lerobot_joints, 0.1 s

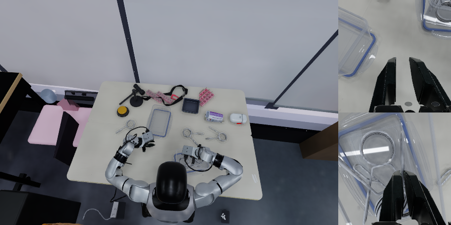R joints -70 -69 63 -32 48 63 31, 245 -106 68, 14 32 -94, 99 -13 10, 5. L joints -38 62 -18 -11 -26 44 -63, 295 122 103, 22 -68 -70, -95 -33 2, 18. Camera -98 10 1175, 49 3 -87, 6 -100 1
{"right_j1.pos": -70.1, "right_j2.pos": -69.4, "right_j3.pos": 63.0, "right_j4.pos": -32.2, "right_j5.pos": 48.2, "right_j6.pos": 63.0, "right_j7.pos": 31.1, "right_grip.pos": 6, "left_j1.pos": -38.2, "left_j2.pos": 61.5, "left_j3.pos": -18.3, "left_j4.pos": -10.9, "left_j5.pos": -26.4, "left_j6.pos": 44.3, "left_j7.pos": -63.2, "left_grip.pos": 22}

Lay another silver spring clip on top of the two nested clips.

{"right_j1.pos": -70.1, "right_j2.pos": -69.3, "right_j3.pos": 63.3, "right_j4.pos": -32.0, "right_j5.pos": 47.4, "right_j6.pos": 61.8, "right_j7.pos": 31.2, "right_grip.pos": 22, "left_j1.pos": -38.2, "left_j2.pos": 61.5, "left_j3.pos": -18.3, "left_j4.pos": -10.9, "left_j5.pos": -26.4, "left_j6.pos": 44.3, "left_j7.pos": -63.2, "left_grip.pos": 22}
